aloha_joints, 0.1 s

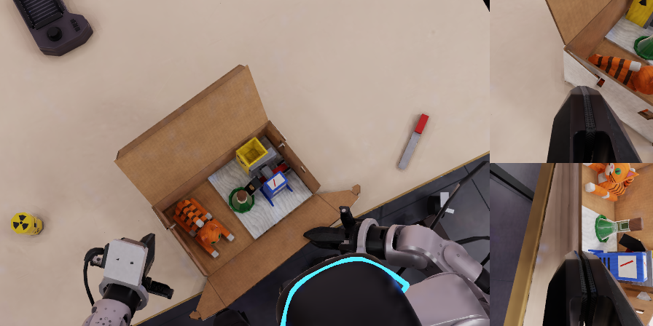R joints 28 -38 4 -47 -38 -17 41, 146 -60 48, 45 70 -55, 65 16 74, 2. L joints 18 73 20 -36 -62 32 -18, 240 174 89, 62 -52 -59, -64 -77 2, 0. Camera 123 67 918, 20 -9 -98, -41 -91 0
[0.322, 1.278, 0.346, -0.621, -1.082, 0.558, -0.306, 0.00, 0.488, -0.667, 0.075, -0.827, -0.659, -0.290, 0.708, 0.03]

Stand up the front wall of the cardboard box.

[0.322, 1.278, 0.345, -0.621, -1.082, 0.558, -0.306, 0.00, 0.338, -0.649, 0.113, -0.981, -0.566, 0.067, 1.019, 0.00]
